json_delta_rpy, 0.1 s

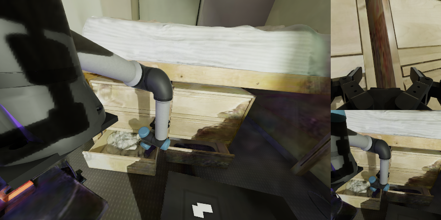R 677 62 -696, 93 -14 35, -8 -98 -17, 85. Camera -62 -218 -172, 82 31 -48, 39 -92 7

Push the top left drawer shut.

{"arm": {"position": {"x": 2.9, "y": 0.1, "z": 0.3}}}
